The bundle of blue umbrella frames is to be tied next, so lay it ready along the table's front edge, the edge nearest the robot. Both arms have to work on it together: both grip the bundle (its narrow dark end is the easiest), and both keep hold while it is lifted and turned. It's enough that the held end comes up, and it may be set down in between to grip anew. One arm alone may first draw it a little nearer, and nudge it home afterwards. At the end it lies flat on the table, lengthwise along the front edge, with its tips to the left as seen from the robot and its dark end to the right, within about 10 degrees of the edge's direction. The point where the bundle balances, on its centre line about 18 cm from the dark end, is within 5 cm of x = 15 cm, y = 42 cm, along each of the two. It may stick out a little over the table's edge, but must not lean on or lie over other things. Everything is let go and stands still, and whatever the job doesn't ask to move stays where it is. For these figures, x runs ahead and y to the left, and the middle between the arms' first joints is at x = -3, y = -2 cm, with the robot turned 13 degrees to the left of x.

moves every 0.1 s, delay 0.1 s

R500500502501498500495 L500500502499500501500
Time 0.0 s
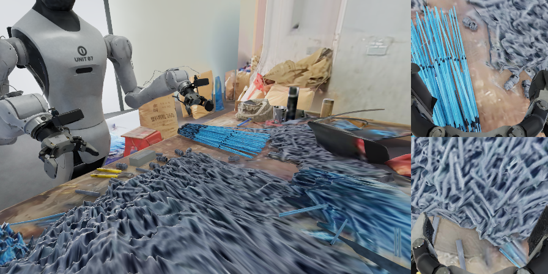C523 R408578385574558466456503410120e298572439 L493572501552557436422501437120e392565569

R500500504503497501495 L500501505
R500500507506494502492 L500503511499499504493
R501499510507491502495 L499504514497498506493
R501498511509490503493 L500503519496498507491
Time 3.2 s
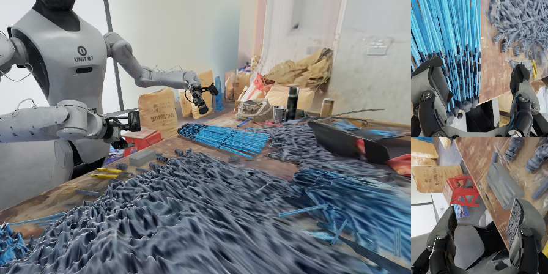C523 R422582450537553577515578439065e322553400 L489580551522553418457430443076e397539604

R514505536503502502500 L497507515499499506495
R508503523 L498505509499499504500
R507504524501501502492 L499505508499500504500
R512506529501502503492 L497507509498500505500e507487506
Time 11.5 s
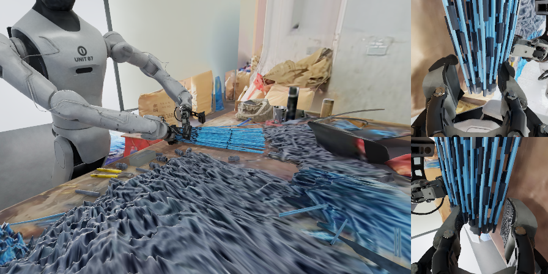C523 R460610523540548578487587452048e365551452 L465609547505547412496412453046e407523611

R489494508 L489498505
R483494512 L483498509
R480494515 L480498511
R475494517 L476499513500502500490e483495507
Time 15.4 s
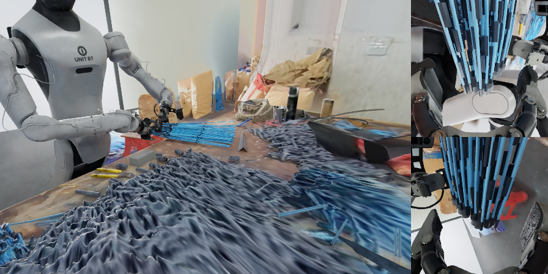C523 R421609545539548579489587453102e336570446 L428609567502547412494412453093e374522615

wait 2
R500501501 L504501498499499500500
R501501502502500500500 L508501497497498500500
R501501504504500501500 L515502493495497501500
R500501506506500502500 L521504491493497502500
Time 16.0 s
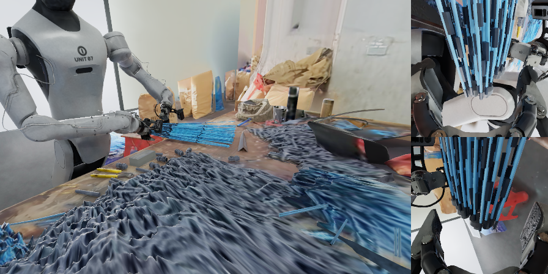C523 R421609545539546580489589455102e336570447 L431609566504544410496410456093e376525614

R499501507507500502500 L524504489492496502500
R500502506506500501500 L523504490493496501500e514522490
R500502504504500501500 L517503492495497501500
R500502504503499501500 L515502493496497501500
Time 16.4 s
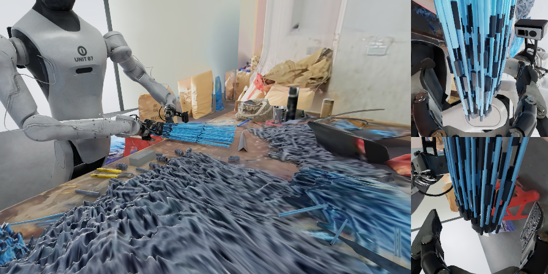C523 R421610547538540583487592462102e336570448 L440610562507535407500406465093e381531611

R500501504503499501500 L512502494496498501500
R500500503503500501500 L510502495496498501500
R500500502 L509502496497498500500
R499500503502500501500 L507502496
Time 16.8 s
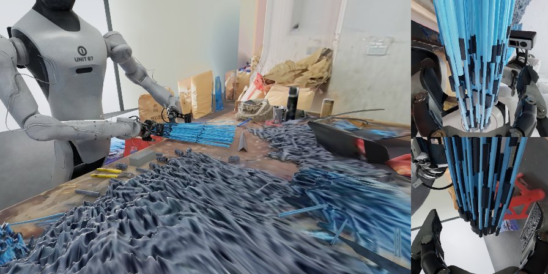C523 R421610548537537585487593465102e336570449 L443610561509531405502405469093e384535609

R500499503 L505501497498499500500e508500500
R500500503502500500500 L505501497e508500499
R500500503 L505502498499500501500
R499501502502500501500 L506501497498499501500
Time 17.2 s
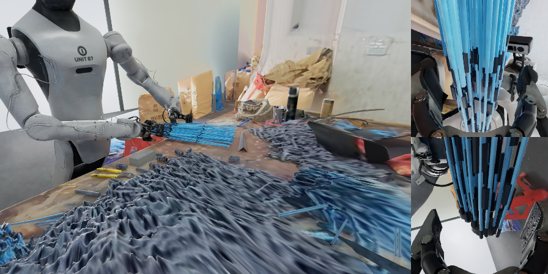C523 R421611548537535586486594467102e336570450 L446611559510529405503404471093e387536609

R500499502 L504501498
L501500498
R500499502
hold
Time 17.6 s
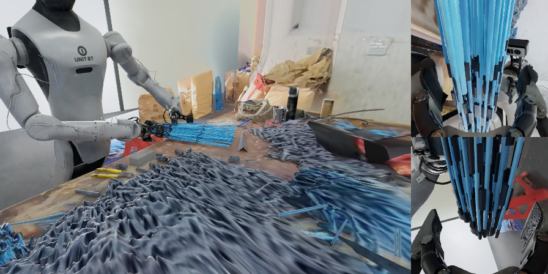C523 R421611549537534586486594469102e336570450 L447611559510528405503404472093e388536608

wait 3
Le510491505
Le521482509
L497502501e527478509
L497502501e530478506
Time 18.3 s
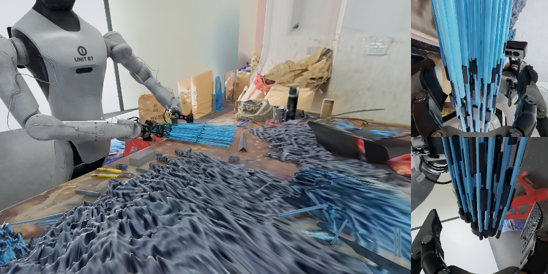C523 R421611549537534586486594469102e336570450 L447611558511527404503404473093e392533610

L500501502e527481504
L501500503
L503499504
L503498504
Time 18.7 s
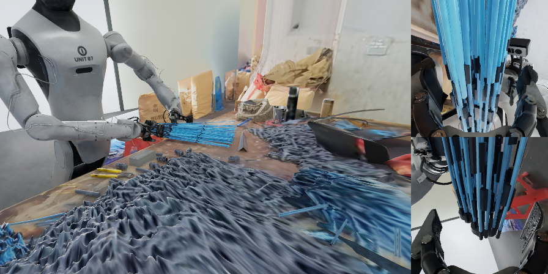C523 R421610549537534586486594469102e336570450 L446611558509528404503404473093e397529611

L502499503
hold
hold
hold
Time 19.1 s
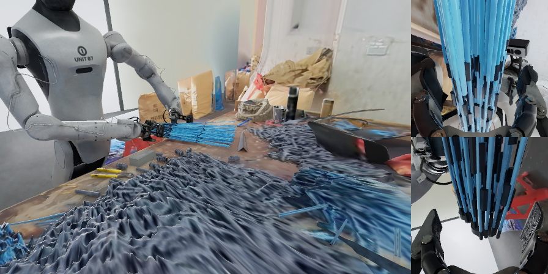C523 R421610549537534586486594469102e336570450 L447611559510528405504404472093e399527611

hold
hold
hold
L501500499
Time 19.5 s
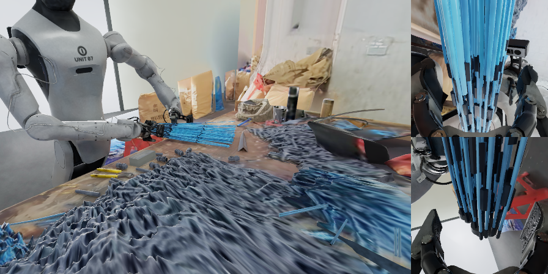C523 R421610549537534586486594469102e336570451 L447611559511528405503404473093e399528611

R500500502 L501500498
R501500504 L503500495499500500500e491510497
R502500505 L504500492e488514496
R503501506 L508499491498498499500
R503501506 L507499491
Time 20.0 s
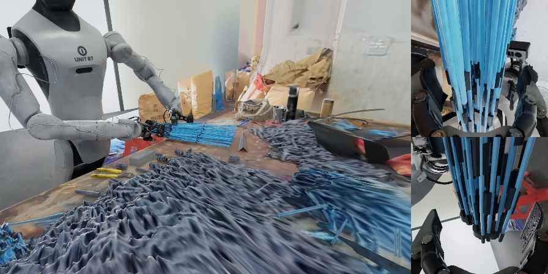C523 R422610551537534587486594469102e337569452 L448611556511527404503404473093e397530610

R502501504 L504500493
R502501502 L502500495499500500500e493510496
R501501501499500499460 L501500497499500500460e493510496
R501500500499500499460 L503499499498499500460
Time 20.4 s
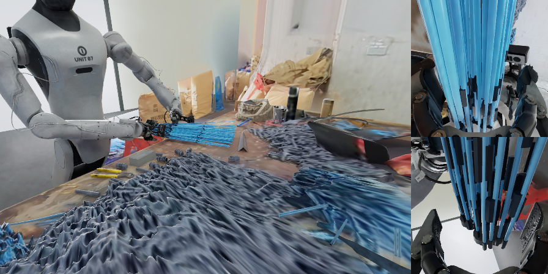C523 R422611552537534587485594469096e338569453 L449612555511526404503404474087e396532609

R501500500500500500460 L503498499499500500460
R501498500500500500460 L503498498499500499460
R501498500500500499460 L502498498500500500460
R501498500500500499460 L501499498500500500460
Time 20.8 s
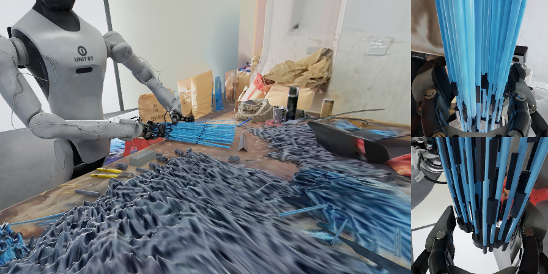C523 R422611552537534586485594469067e338569453 L449612555511526404503403474069e395533609

R500498501500500499460 L501499498
R500496501 L500495499
R500493500 L500492499499499500490
R499487499 L500484498
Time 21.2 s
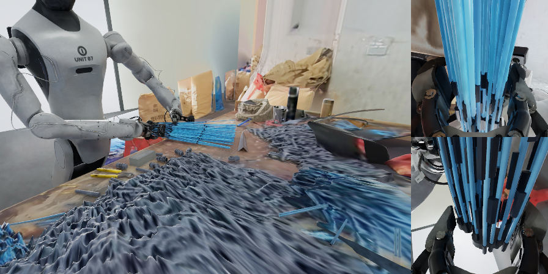C523 R423610552538534586485594469067e338569452 L449611555512526404504403474069e394531610

R499482498500499500490 L499477497499499499490
R500479493501498499490 L499471495498497499490e478486510
R500479489 L498469494497494499490e470488509
R501483484501498498490 L499471492495490497490
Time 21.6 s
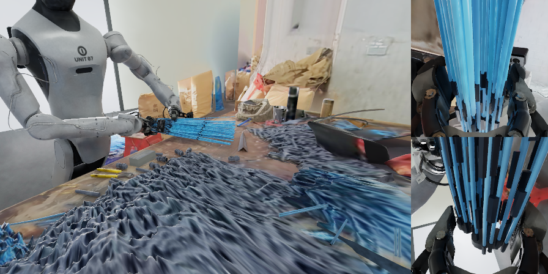C523 R422603550536533587486594470067e337569450 L449604555516526405506404474068e389527613

R502487479501497498490 L497476490495488498490
R503495475501497499490 L495483489494485498460
R505499472501497498490 L495486488494484497460e454508492
R506503471501498498490 L495489488494484497460e451514486
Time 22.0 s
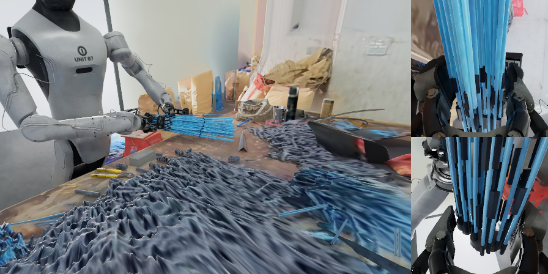C523 R422596542531528591492596473067e337569443 L447598552538521410509402481064e373524614

R510504471501498499490 L497490488493483496460
R511506471501498499460 L497491488494483496460
R512506471501499499460 L497492488495483496490
R513507471500499499460 L496492489496483496490
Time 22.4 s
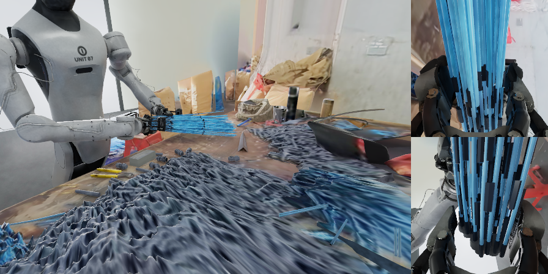C523 R424596534527523593496597477063e340568439 L446597548560515421509401488063e356529606

R515507471499499499460 L495493489496483497490e458512469
R517507472498499500490 L495493489497483498490e458511465
R519506473498499500490 L496492488498483497490
R520504475498499499490 L496491488498483497490
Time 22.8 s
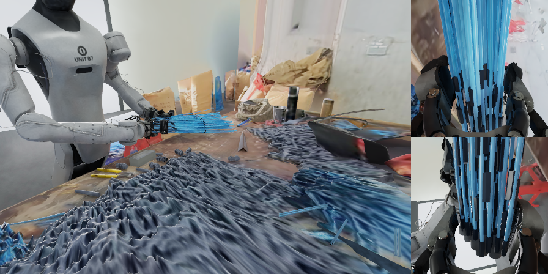C523 R427596525522522595499597477063e343565436 L444597545579513440510401492062e341532595

R519504477498500499490 L495492488498484498490
R515503483e507496501 L497492490498491498490
R514503485499501500490 L497492490498492497490
R515503486499501500490 L497492490499491497490
